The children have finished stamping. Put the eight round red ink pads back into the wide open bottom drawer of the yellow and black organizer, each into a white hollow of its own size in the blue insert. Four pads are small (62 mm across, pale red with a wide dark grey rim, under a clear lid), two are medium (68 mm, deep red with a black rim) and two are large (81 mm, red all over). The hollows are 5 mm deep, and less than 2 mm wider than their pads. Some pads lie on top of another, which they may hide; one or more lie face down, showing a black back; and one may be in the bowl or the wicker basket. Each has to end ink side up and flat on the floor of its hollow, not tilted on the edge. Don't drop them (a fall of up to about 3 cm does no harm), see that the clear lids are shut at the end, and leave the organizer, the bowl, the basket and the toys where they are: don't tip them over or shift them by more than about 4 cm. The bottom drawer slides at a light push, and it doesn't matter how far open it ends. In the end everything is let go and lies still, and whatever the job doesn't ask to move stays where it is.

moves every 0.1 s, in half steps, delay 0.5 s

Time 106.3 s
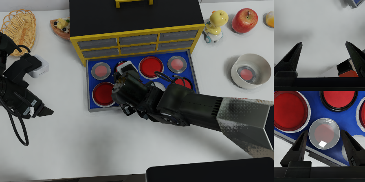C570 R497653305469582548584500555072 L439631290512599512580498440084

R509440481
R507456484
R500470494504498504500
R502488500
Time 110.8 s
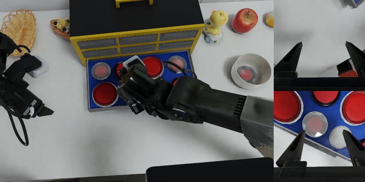C570 R507643306475586546583494556071 L439631290512599512580498440084

R650490535485508489500
R648494535483508493500
R650496533482510497500
R652496536484510499500
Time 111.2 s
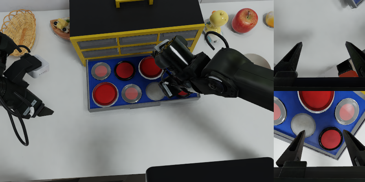C570 R537642314488593536582488556071 L439631290512599512580498440084

R652496530486510501500
R653498524486512505500
R625508512490512505500
R600518506494512506500
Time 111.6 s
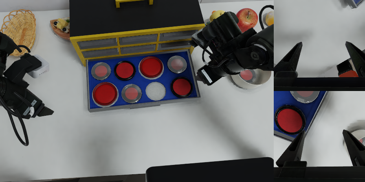C570 R560642319494597525581490558071 L439631290512599512580498440084

R554524500494506504500
R526526500494506502500
R506518500
R502510500
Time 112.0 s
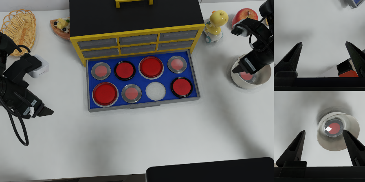C570 R586641323493598518583496556071 L439631290512599512580498440084

R502506500
R502504500
R502504500
R502504500
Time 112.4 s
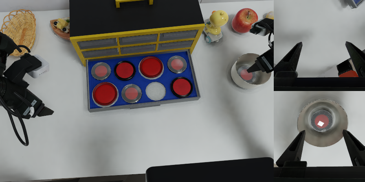C570 R593644323492599515584499554071 L439631290512599512580498440084

R502504500
hold
hold
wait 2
R494516500
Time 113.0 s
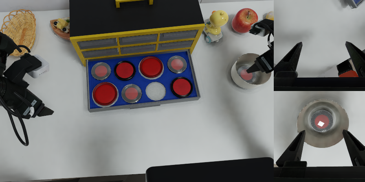C570 R593644323491599514584499554071 L439631290512599512580498440084

R490530499
R492546495
R494556496
R496556494
R496550496
R496532498
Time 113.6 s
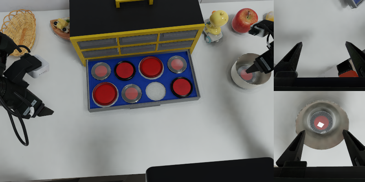C570 R593649323491598515584499554071 L439631290512599512580498440084

R496520498
R496508498500500500489
R496504496498500500489
R498502498498500500494
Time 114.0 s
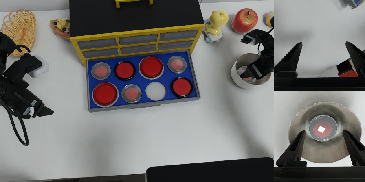C570 R592657323491598515584499554071 L439631290512599512580498440084

hold
hold
hold
R498500500500500500484
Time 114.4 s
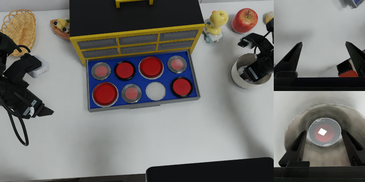C570 R592660323491598515584500554062 L439631290512599512580498440084

R498502500500500500484
R498500500500500500486
R498500500500500500486
R498500500500498500486
R500488500
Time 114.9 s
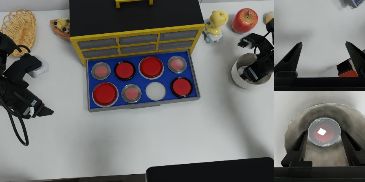C570 R592660323491599515584500554061 L439631290512599512580498440084

R500476500
R500454502
R502432506
R502424506
R502426506
R504452506
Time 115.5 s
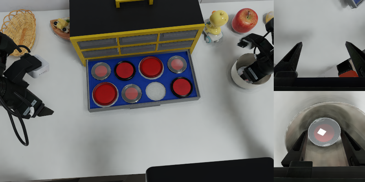C570 R592659322491599513584501554061 L439631290512599512580498440084

R504476506
R502490500
R502492500
R502492500
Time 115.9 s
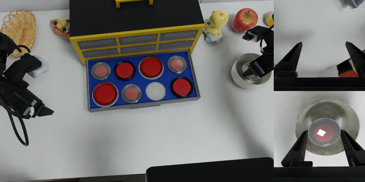C570 R592648322491599511584502554061 L439631290512599512580498440084

R504492500
R502492500
R502494500
hold
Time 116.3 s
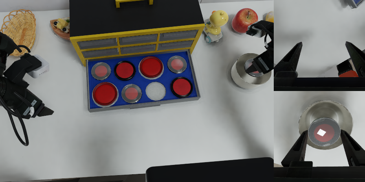C570 R592646323491599512584501554061 L439631290512599512580498440084

hold
hold
hold
R469490492
R437478483498496500490
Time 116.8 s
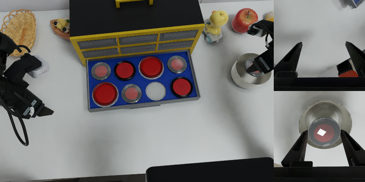C570 R592645323491599513584500554061 L439631290512599512580498440084

R392478464498488498490
R369486450500486498490
R354492443500482498490
R352494445500482498490
R346498464500480498490
R343504482500480498490
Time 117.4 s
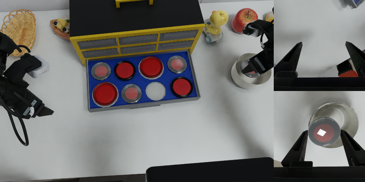C570 R583642320491599512585501553061 L439631290512599512580498440084

R342526492498482498490
R344544494496484496490
R370556490496486494490
R397564484496488494490
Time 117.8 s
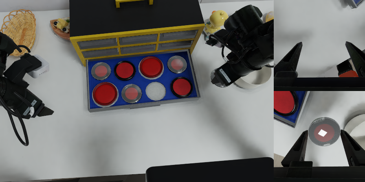C570 R552638311489599514580500560061 L439631290512599512580498440084

R441548483496494494490
R471526490498496498490
R488512495
R496504498
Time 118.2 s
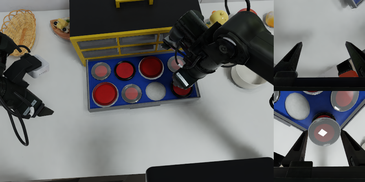C570 R527641310487598514575500566061 L439631290512599512580498440084

hold
hold
R488506497
R480510494
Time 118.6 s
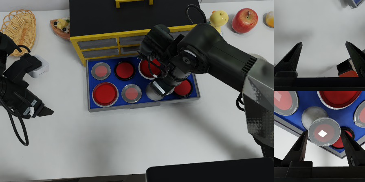C570 R521646308489599512573500568061 L439631290512599512580498440084

R475520492
R475528490
R481532493
R488532495
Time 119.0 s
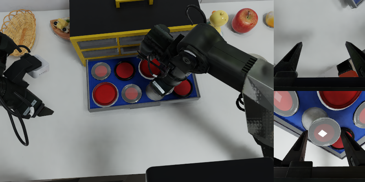C570 R521646308489599512574500568061 L439631290512599512580498440084

R494526498
R498518498
R500514498
R500514498
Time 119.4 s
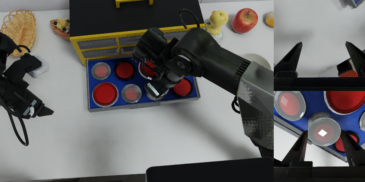C570 R516648307487598513573501568061 L439631290512599512580498440084

R500510498500500498514
R500506498
R498504498500500498507
R498502498
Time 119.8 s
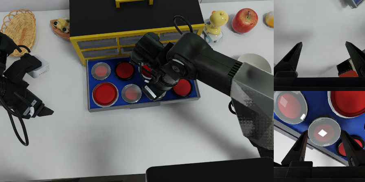C570 R516651307487598513573501568061 L439631290512599512580498440084

R498492498
R498478498
R507462492
R513450483
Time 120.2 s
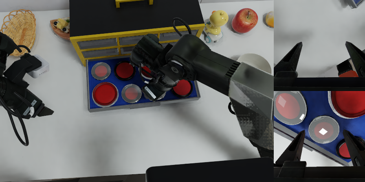C570 R516652307488598512573500568072 L439631290512599512580498440084

R511464487
R502482496
R500494498
hold
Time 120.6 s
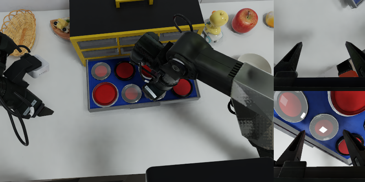C570 R517648306488599512573500568072 L439631290512599512580498440084

hold
R524480500
R550462504
R596454499500502500506
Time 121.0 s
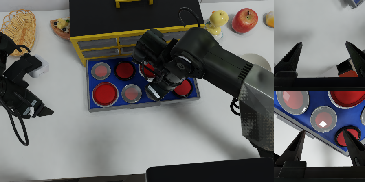C570 R518644305489599512573500568072 L439631290512599512580498440084

R631458494500502502506
R650458485502504504506
R654454482506506504500
R652456477506506506500
R652458475506508506500
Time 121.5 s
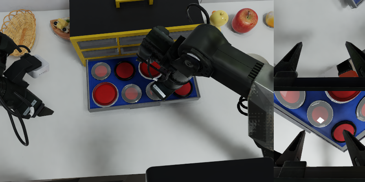C570 R526641305491599511572499569074 L439631290512599512580498440084

R630466478506508504500
R606474476506508504500
R559484484504506504500
R525492492502508502500
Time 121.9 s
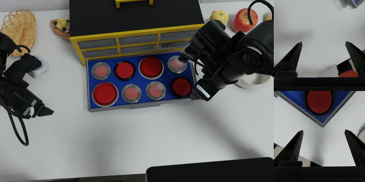C570 R553637301491599509571500571079 L439631290512599512580498440084

R504496496
hold
hold
hold
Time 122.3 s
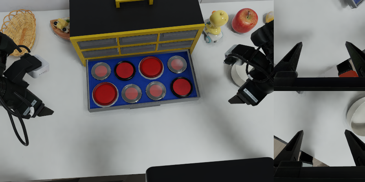C570 R573632298489599512573500568079 L439631290512599512580498440084

hold
hold
hold
hold
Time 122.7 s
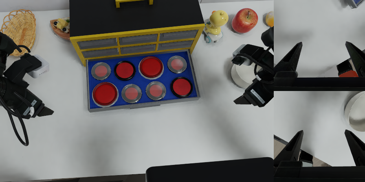C570 R573632298489599513573499568079 L439631290512599512580498440084

hold
hold
hold
hold
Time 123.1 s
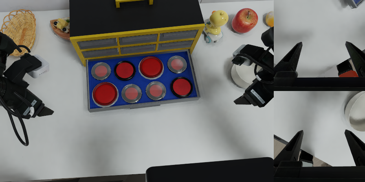C570 R573632297489599512573500568079 L439631290512599512580498440084

hold
hold
hold
hold
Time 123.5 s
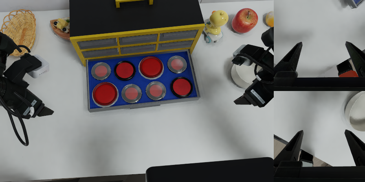C570 R573632297489599512573500568079 L439631290512599512580498440084

done
